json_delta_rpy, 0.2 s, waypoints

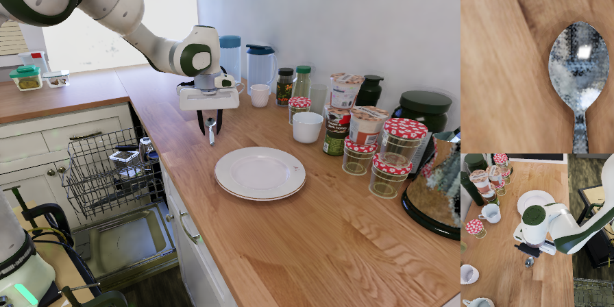R 637 45 15, -2 0 -100, 77 -63 -2, 42. Camera 65 -608 445, 61 60 -52, 69 -72 -2

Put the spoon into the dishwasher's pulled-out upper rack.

{"arm": {"position": {"x": 3.4, "y": 3.6, "z": -3.7}, "rotation": {"roll": -0.1, "pitch": -0.9, "yaw": -1.3}}}
